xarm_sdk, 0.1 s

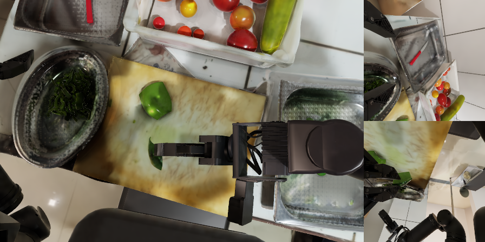R 217 63 124, -15 81 -56, -20 53 82, 14. L 374 444 134, 76 -30 -58, -37 -93 1, 103. Camera 168 5 770, 19 5 -98, 27 -96 0
right.set_servo_cartesian([217.3, 63.2, 124.3, 124.4, 4.7, -166.2])
right.set_gripper_position(117)
left.set_servo_cartesian([373.6, 443.7, 134.1, 179.5, -54.8, -21.1])
left.set_gripper_position(850)

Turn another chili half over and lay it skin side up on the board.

right.set_servo_cartesian([211.5, 88.0, 109.4, 119.3, 3.7, -165.6])
right.set_gripper_position(93)
